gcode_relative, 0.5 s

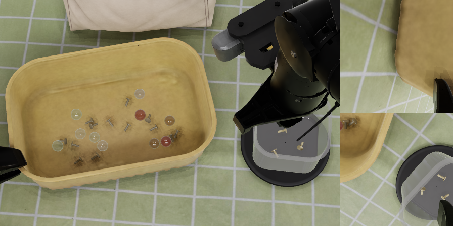R 360 -127 96, 9 4 -100, 55 -83 2, 6. L 299 186 65, 40 -71 -58, 28 -50 82, 13. Camera 14 -15 865, 40 2 -91, 4 -100 -1

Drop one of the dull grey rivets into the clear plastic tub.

T1 G91 G1 X-0.8 Y-5.3 Z-28.5 A-0.1 B0.2 C0.9 S21.5
T2 G91 G1 X0.0 Y0.0 Z0.0 A0.0 B0.0 C0.0 S11.5
